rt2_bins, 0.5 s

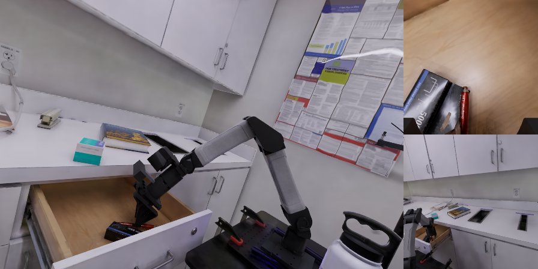R 391 300 -136, 30 49 -82, 85 -53 0, 41. Camera -37 708 259, 59 -80 -12, -74 -59 31

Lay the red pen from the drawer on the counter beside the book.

0 128 129 129 128 129 129 113
